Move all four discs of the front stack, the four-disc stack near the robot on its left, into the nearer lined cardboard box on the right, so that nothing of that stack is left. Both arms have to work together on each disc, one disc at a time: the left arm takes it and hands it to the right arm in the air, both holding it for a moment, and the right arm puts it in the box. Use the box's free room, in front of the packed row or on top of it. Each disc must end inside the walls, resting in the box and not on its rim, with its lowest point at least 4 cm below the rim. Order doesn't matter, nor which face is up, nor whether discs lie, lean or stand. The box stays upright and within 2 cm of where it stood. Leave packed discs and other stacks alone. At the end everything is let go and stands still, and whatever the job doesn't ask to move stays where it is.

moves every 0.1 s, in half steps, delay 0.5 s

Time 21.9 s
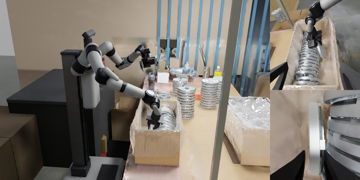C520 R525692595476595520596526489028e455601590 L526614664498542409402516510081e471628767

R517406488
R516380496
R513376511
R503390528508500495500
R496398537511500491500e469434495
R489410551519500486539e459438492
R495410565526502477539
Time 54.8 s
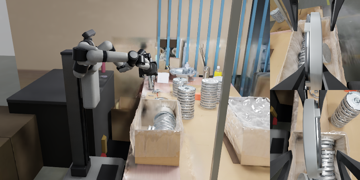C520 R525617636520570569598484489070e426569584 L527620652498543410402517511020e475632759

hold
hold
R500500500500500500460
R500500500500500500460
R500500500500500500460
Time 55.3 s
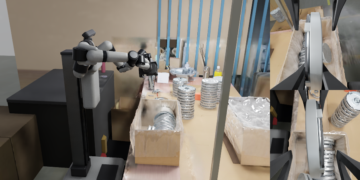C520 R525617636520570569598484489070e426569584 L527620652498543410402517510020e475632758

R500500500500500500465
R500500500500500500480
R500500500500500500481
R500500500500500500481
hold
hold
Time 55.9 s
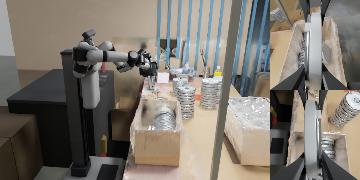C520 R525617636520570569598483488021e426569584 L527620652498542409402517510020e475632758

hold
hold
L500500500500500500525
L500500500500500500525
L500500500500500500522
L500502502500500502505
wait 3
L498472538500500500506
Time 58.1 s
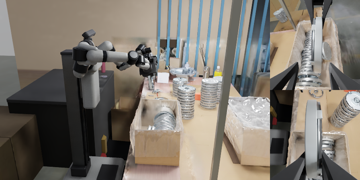C520 R525617636520570569598483488020e428570584 L528612662499542409402517509047e473629763

R507568491490500515490e534522498
R512634485479498528490e564544499
R510688481472498539490e587566505
R495714487467498546490e594580512
R483706496466496544490e591586520
R480676504470494537490e579582528
R479640506475494529490e561568528
R487584509484496518490e538544520
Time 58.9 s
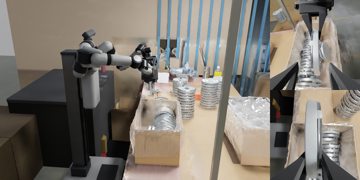C520 R527633634511578561599494489020e434574585 L527612662499542409402517509047e473629763

R499530506493498507490e517518510
R504502500
R504496496
R503496494
R505496493
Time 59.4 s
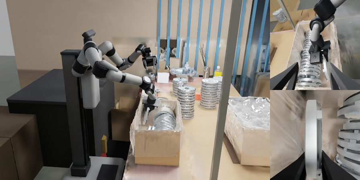C520 R521680632480590538596526489020e452592589 L527612662499542409402517509047e473629763

R505498493
R504498496
hold
hold
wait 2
R506508501
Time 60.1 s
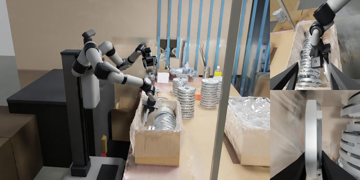C520 R522681633479591537596526489020e454595590 L527612662499542409402517509047e473629763

R510518503
R511524507
R509526511
R507530511
R509526509
R509524511
R511526511
R511526511
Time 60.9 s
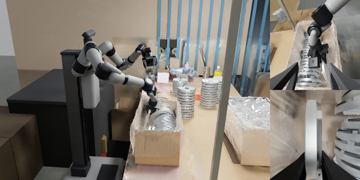C520 R525683632480591536596525488020e456596591 L527612662499542409402517509047e473629763

R509528511
R509526513
R509526511
R503522510
R499518508
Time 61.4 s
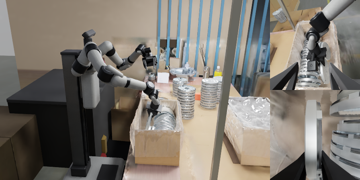C520 R528689632481592535596525487020e459601594 L527612662499542409402517509047e473629763

R497516506
R499516506
R499512506502498500514
R499508506502498500513
R499506506502498498512
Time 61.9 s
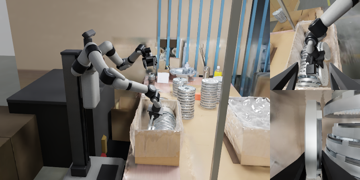C520 R530694633480591536596526488020e462604596 L527612662499542409402517509047e473629763

R498506504
R494506503
R496506502
R498504502
R502486496
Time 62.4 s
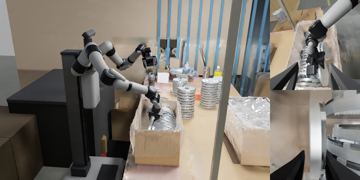C520 R530695634480591536596526488031e462605596 L527612662499542409402517509047e473629763

R503470490
R510432481
R517398474
R517376494
R511374513
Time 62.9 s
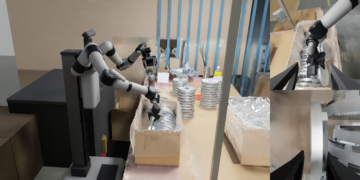C520 R530695634480591536596526489032e461604596 L527612662499542409402517509047e473629763

R500382522506502495500
R496386519511502491500
R488388505516504482539
R486388499520504476539
R484390498523504471525
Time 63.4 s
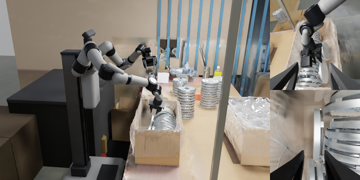C520 R532677631480591536596525489032e459596593 L527612662499542409402517509047e473629763

R484390500525504471506
R484392500525504471500
R484392500525502469500
R482390500525502469500
R482390500525504471500
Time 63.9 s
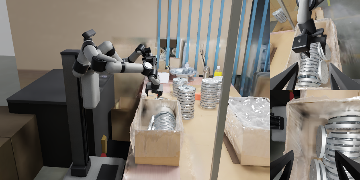C520 R529647636495587549599511491069e446582588 L527612662499542409402517510047e473629763

R490432499514504482500
R496474498503502494500
R498496504
R499498506
R498498504
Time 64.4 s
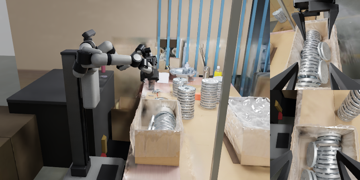C520 R525620637517572568599487490069e431572584 L527612662499542409402517510047e473629763

R498498504
R498498504
hold
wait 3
L511508505500496500500e498504500
L540530516502484502500e492510501
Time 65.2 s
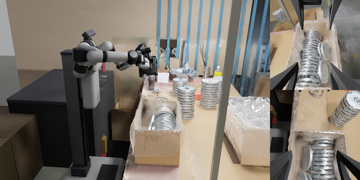C520 R525616636520571568598483489069e426570584 L527612662499542409402517510047e473630763

L580562536508466499500e486518501
L617602564516448498500e478528504
L633636594522438500500e470536505
L636664628528430499500e463540508
L626684660536424498500e457542509
L598698687546424497500e452542507
L567698710554428494500e449542508
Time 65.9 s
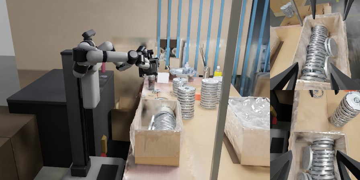C520 R525616636520570568598483489069e426570584 L540621667516546413402519492048e471633764

L532688722561434491500e445540508
L498670722567440491500e442538506
L468644707569450491500e444534504
L450614686567460491500e446530504
L439586661565470491500e448524504
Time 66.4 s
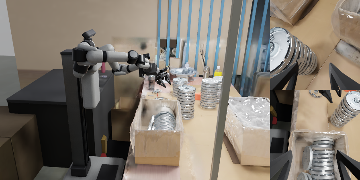C520 R525616636520570568598483489069e426570584 L568664708563566459426536444048e461642765

L437562629559480492500e454520503
L442544597550488495500e462514502
L455528567538492496500e472510503
L472514539524496497500e484506502
L490504517512498499500e494502501
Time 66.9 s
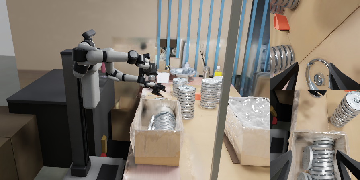C520 R525616636520570568598483489069e426570584 L562696758573562528455575452048e449650766

L497498510
L499498508
L501498506
L501498506
L501498506
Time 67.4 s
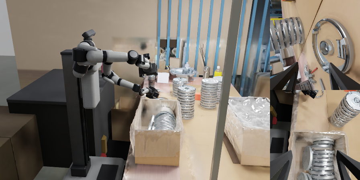C520 R525616636520570568598483489069e426570584 L552703771572550548459587471048e442653766

L500498504
hold
hold
hold
hold
L523502508
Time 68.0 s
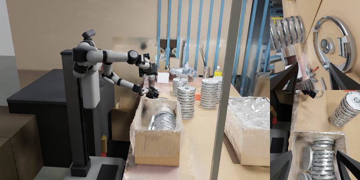C520 R525616636520570568598483489069e426570584 L552703772572549549460587472048e443653765

L548504515502496498500
L564502515
L569496505497496494500
L567498507500496496500
L565500509500496496500
L565498509500496496500
L565496509500496496500
L554506496
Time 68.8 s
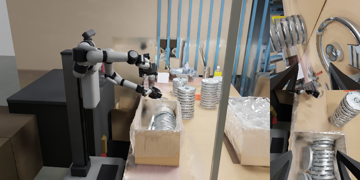C520 R525616636520570568598483489069e426570584 L561705777571548552460588473048e451652761

L543516487
L522520484
L507518487
L501516492
L498518496
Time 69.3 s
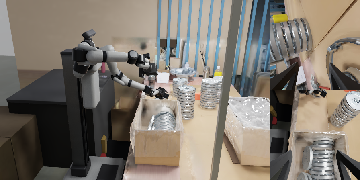C520 R525616636520570568598483489069e426570584 L575706781569546556463589473048e465650751

L499516494
L497522492
L481530494e483522488
L463542494e460540500
L440544500494500505500
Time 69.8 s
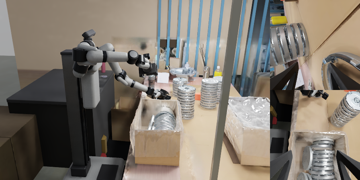C520 R525616636520570568598483489069e426570584 L577711780570545556463589473048e471648744

L428538508495498507500
L419540511495498509500
L418538521495496511500
L420538519495498511500
L421536514495498509500
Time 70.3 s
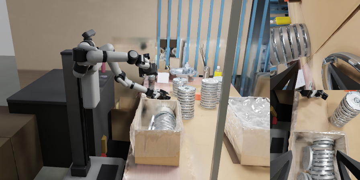C520 R525616636520570568598483489069e426570584 L576711778572541555468591474047e467651744

L419536515495498509500
L421536514495498509500
L421534516495498511500
L421534514495498511500
L425532512495498509500e437510513
